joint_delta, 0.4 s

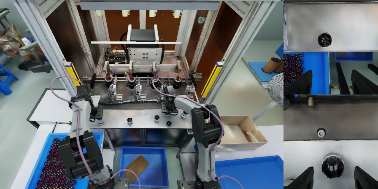R joints 19 120 86 -35 6 15, 453 -97 59, 35 1 -93, 4 -100 1, 48. L joints 22 87 72 -56 6 18, 318 335 176, 33 2 -94, 4 -100 0, 48. Camera -103 60 876, 64 3 -77, 5 -100 0

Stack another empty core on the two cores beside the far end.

R500505491512499499501 L500500500500500500501
